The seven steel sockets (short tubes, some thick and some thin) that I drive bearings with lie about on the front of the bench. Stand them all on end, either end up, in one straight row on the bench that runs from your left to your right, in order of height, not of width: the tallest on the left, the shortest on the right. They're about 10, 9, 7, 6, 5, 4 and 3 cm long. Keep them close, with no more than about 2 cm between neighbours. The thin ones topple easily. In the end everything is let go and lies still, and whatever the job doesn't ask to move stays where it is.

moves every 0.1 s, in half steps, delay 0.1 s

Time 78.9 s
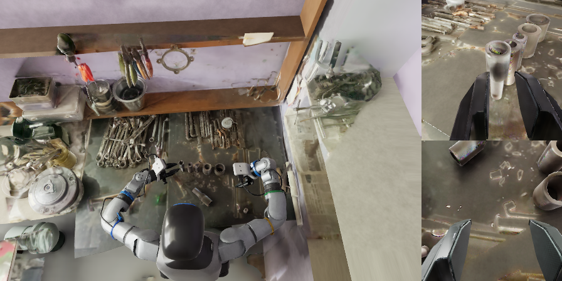C560 R533757348437577493489500599053e563720305 L471761366584529547549500413023e417737303

R512510467498480498494e505486492 L507494469491508509500
R510512467496480500500 L509498469486514519500
R506514466496482502495 L511502469483520528508
R510516467496484502500 L512512465480524532508
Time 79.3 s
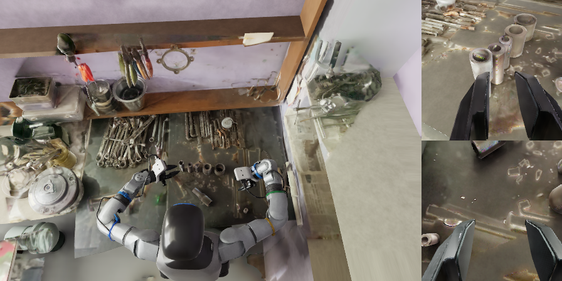C560 R535758343440578484475500597045e564718304 L473757361584535541543501410024e415732301

R513512469498486502495 L510518463480526536510
R511514469496486502500 L508522465482526536506
R513514469496488502500 L510522465484526534508
R515514471496492502500 L512522467486528533506
